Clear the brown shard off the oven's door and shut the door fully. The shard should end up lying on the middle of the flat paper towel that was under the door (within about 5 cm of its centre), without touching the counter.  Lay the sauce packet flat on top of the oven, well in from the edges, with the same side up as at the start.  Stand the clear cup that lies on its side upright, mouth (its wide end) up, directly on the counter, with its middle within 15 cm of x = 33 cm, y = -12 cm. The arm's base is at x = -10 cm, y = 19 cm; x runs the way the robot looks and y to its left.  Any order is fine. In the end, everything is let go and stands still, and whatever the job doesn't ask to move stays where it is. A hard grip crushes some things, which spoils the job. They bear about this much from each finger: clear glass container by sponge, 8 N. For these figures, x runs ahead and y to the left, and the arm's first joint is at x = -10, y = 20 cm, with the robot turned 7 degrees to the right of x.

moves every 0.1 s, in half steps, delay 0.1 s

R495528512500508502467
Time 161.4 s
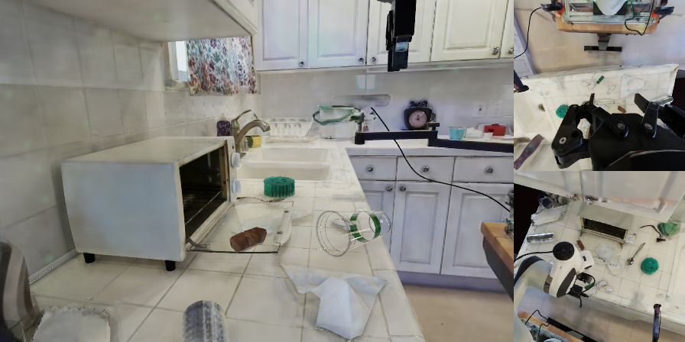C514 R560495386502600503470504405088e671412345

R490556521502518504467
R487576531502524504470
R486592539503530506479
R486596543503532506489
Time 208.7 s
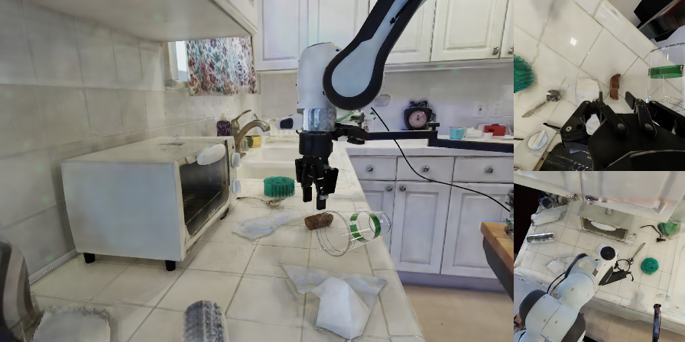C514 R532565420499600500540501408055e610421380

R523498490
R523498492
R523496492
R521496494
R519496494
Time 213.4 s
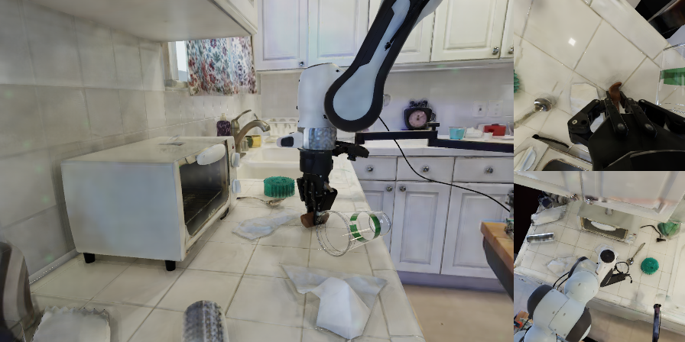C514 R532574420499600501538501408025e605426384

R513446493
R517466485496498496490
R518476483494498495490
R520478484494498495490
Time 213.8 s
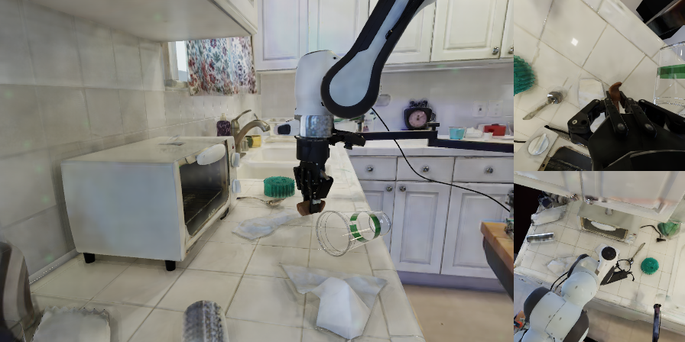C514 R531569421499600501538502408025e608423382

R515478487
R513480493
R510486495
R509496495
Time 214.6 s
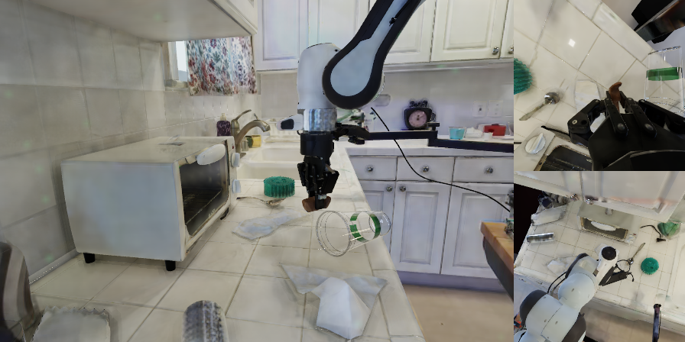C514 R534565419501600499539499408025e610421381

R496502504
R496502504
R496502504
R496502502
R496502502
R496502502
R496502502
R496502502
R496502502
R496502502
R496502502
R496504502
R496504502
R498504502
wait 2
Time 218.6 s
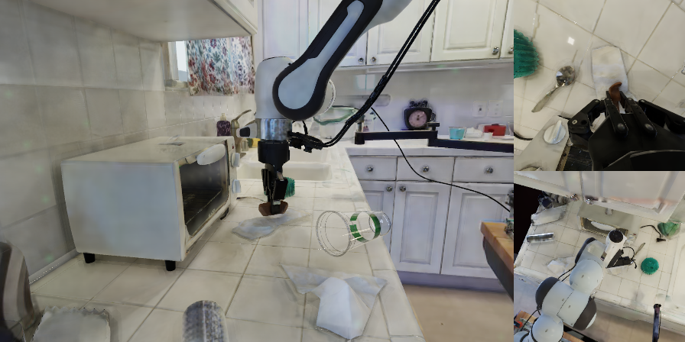C514 R508571426498600499525499403025e596435387

R498512500
R500506500
hold
hold
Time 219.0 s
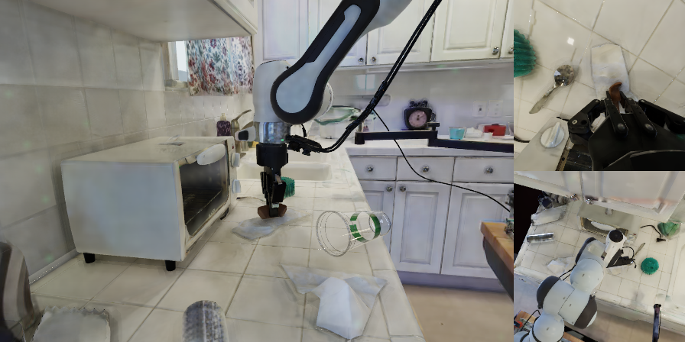C514 R508572426499600499524499403025e595436387

R504502500
R504502500
R504502500
R504502498
R504502498
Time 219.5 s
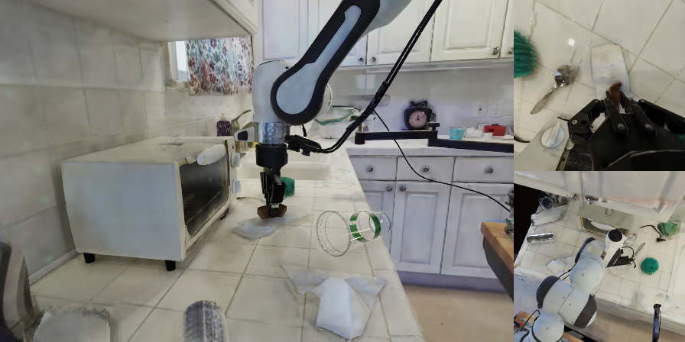C514 R508572426499600500524500403025e594436387

hold
hold
hold
hold
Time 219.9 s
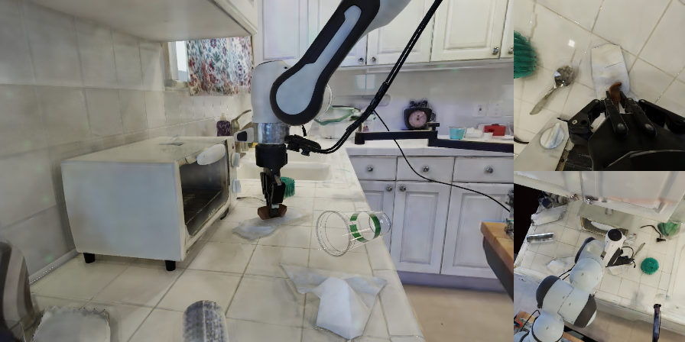C514 R508572426500600500523500403025e594436387

R502500500500498500525
R500500500500498500525
R500500500500498502525
R500498500500500502518
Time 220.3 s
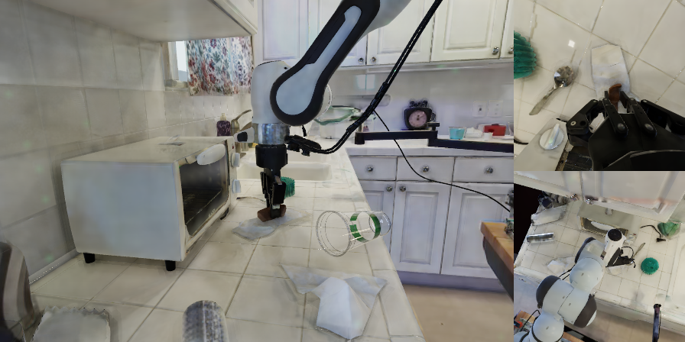C514 R508573426501600500524500403041e594436387

R498496502500500502509
R498496502
R498496502
R498496502
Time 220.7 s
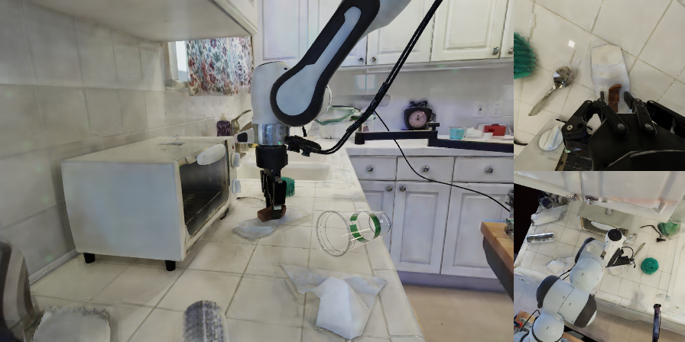C514 R508573426501600500524500403050e594437387

R498496502
R498496502
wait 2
R500460498
R500420496500504502500
R509410489500516502538
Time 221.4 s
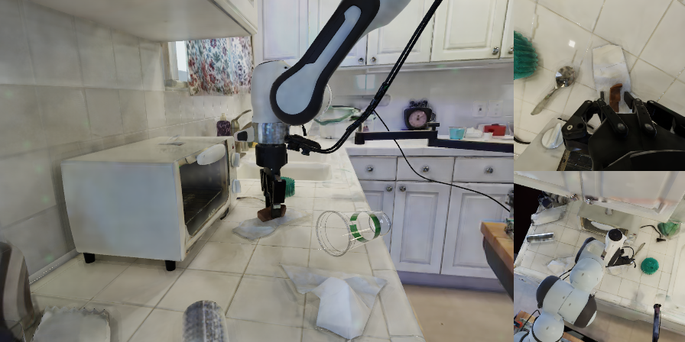C514 R507570427499600501523501403050e595435386

R520414478498528500538
R533436465496540498536
R542458456496548498527
R546476452496554498518
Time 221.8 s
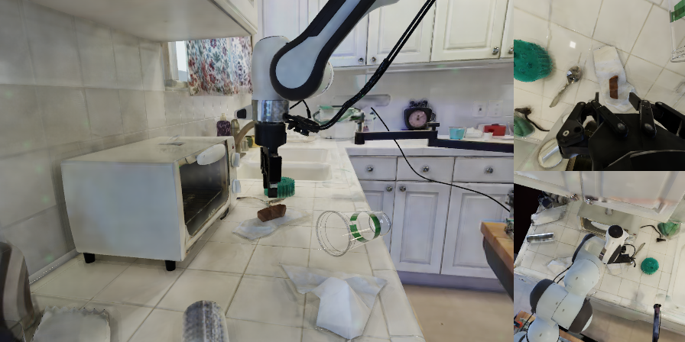C514 R507558426497600502508502400079e599430383

R548482452496556498510
R546484454496558498500
R544482458498560500500
R542482460500560500500
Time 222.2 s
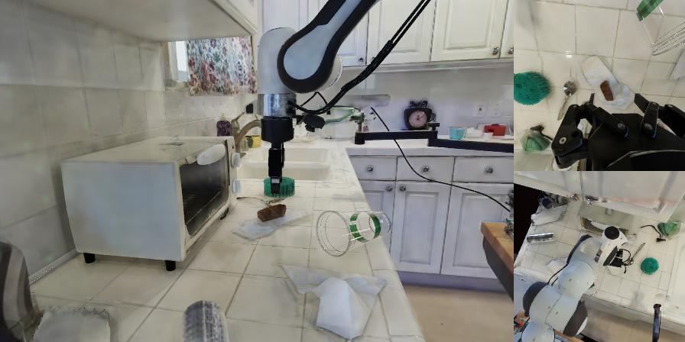C514 R512556421499600501481501402088e602426379

R542482460500560502500
R540482459500560502500
R540482459502560504500
R540484459502560504500
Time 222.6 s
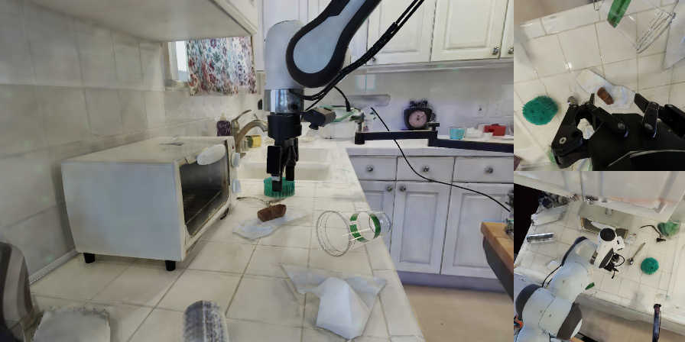C514 R515554417499600502454501411088e605422375

R540486459502560504500
R540488459502560504500
R540488459504560502500
R540488461504560502500
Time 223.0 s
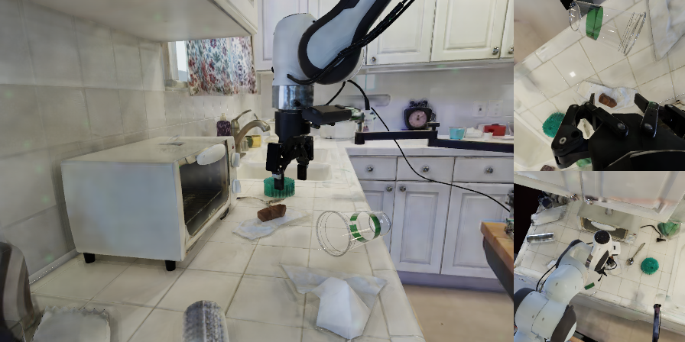C514 R519553413498600504431501428088e609420371

R540490461506560503500
R539490465508558503500
R541492468510558503500
R541494468510558503500
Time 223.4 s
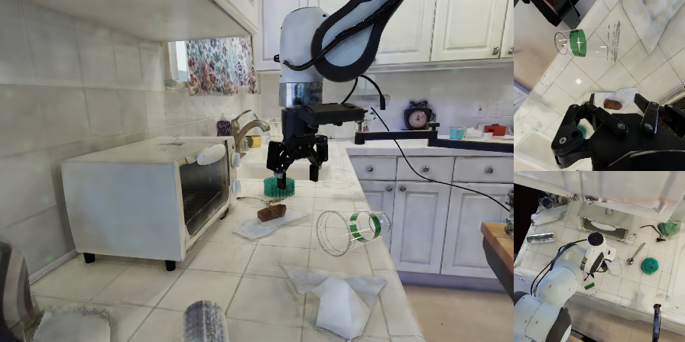C514 R522552409499600507413502451088e612417368

R541496468510558503500
R541496466510556503500
R541496468512556501500
R541496468512556501500
